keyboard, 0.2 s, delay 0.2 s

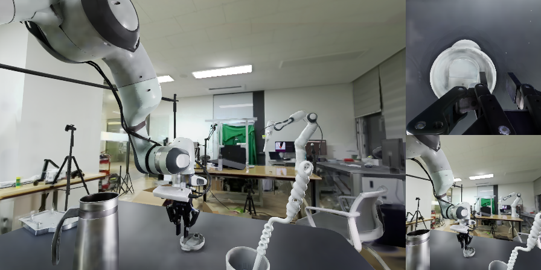R -75 315 631, 0 100 -2, -90 0 43, 26. Camera 352, 0 -7 100, 100 0 0

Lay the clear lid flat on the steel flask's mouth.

> f1 x26
